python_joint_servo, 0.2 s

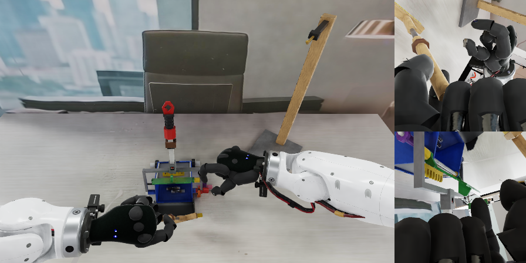R joints -33 -40 -5 -83 -24 -35 -24, 409 -52 161, -43 66 -61, -78 -61 -12, 21, tips -16 -133 191, -7 -159 190, -19 -117 104, -8 -115 99, 5 -116 88. L joints 20 -20 26 -118 99 11 33, 309 57 181, 38 -39 -84, 3 -90 43, 10, tips -10 147 195, -8 159 187, -13 122 113, 1 121 103, 13 122 90. Camera 90 -16 695, 69 -1 -73, -2 -100 0
right.servo_j([-0.580, -0.698, -0.085, -1.453, -0.425, -0.606, -0.416])
right.gripper.move(0.021)
right.move_thumb(-0.016, -0.133, 0.191)
right.move_index(-0.007, -0.159, 0.190)
right.move_middle(-0.019, -0.117, 0.104)
right.move_ring(-0.008, -0.115, 0.099)
right.move_little(0.005, -0.116, 0.088)
left.servo_j([0.352, -0.341, 0.458, -2.057, 1.734, 0.193, 0.571])
left.gripper.move(0.010)
left.move_thumb(-0.010, 0.147, 0.195)
left.move_index(-0.008, 0.159, 0.187)
left.move_middle(-0.013, 0.122, 0.113)
left.move_ring(0.001, 0.121, 0.103)
left.move_little(0.013, 0.122, 0.090)

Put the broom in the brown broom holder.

right.servo_j([-0.576, -0.701, -0.057, -1.478, -0.464, -0.517, -0.460])
right.gripper.move(0.024)
right.move_index(-0.007, -0.158, 0.190)
right.move_ring(-0.009, -0.115, 0.098)
left.servo_j([0.293, -0.219, 0.443, -2.105, 1.660, 0.071, 0.591])
left.gripper.move(0.000)
